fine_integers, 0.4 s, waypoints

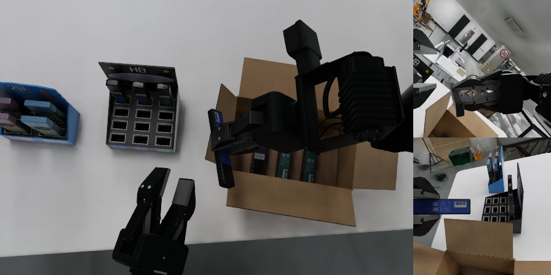R 460 -4 222, -9 70 -71, -10 -71 -69, 22. L 398 72 242, 96 -27 -5, -22 -65 -72, 41. Camera 326 28 803, 24 -1 -97, 0 -100 0
45996,-420,22206,-23631,733,1561,2242,39848,7178,24174,-17496,10568,-18754,4118

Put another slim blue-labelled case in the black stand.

45576,3103,22718,-21994,490,2258,988,37307,6896,24248,-15547,11689,-18997,4244
